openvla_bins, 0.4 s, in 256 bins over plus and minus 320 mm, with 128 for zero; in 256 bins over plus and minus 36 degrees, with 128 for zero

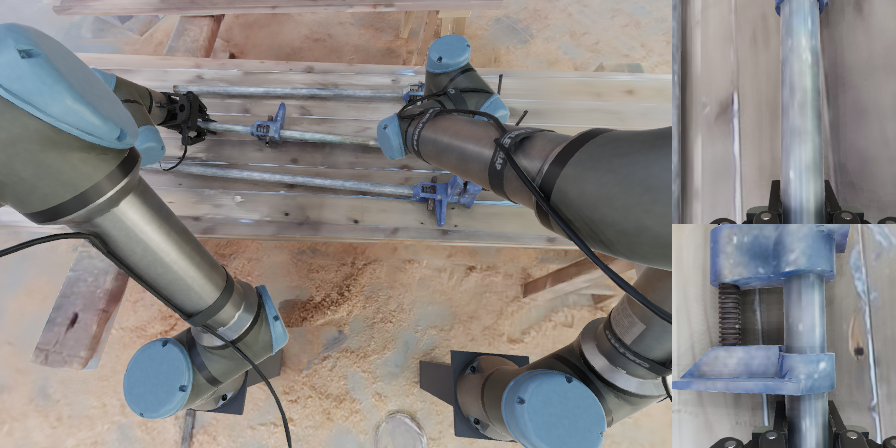R 266 -197 855, 22 37 90, -14 93 -35, 26. L -352 -273 901, 37 -3 93, -10 99 7, 26. Camera 758, -4 -36 -93

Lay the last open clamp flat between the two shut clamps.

128 128 128 128 128 128 127 128 128 128 128 128 128 1
